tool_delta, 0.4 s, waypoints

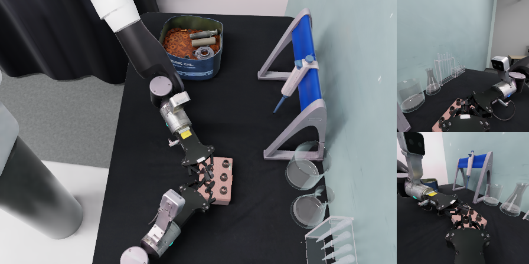R 22 820 299, 62 11 78, 78 -1 -62, 15. L 26 791 309, 49 16 -86, -87 0 -49, 3. Camera 888, 0 88 48, 100 0 0

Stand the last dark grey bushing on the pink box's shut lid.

R500500500500499500485 L492501502500500500497
